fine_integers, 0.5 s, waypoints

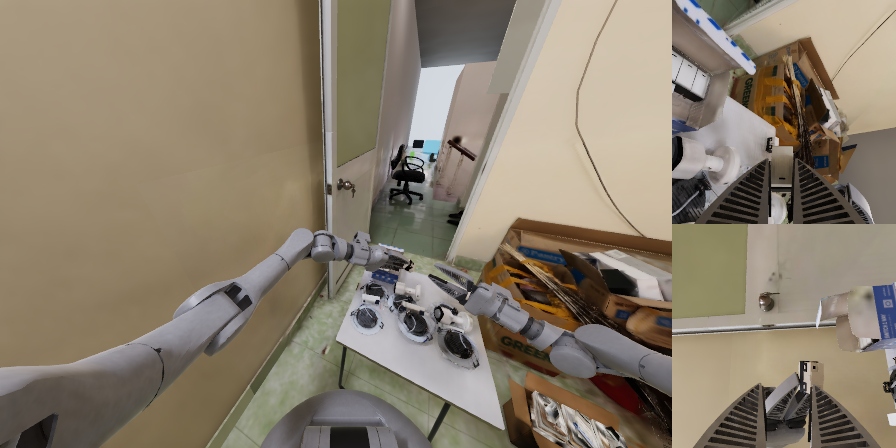R 522 -315 210, 70 70 11, 2 13 -99, 43. L 578 -223 198, 21 -89 -41, -20 -45 87, 20. Base. Camera 39 26 686, 86 1 -50, 1 -100 -1
52156,-31480,21040,-13519,6241,-5693,4333,57847,-22325,19787,20072,-654,3413,2049,0,0,0

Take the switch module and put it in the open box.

51103,-32774,21352,-13478,6210,-5732,4504,59959,-21852,18379,21923,-1627,4978,867,-8,-3,1
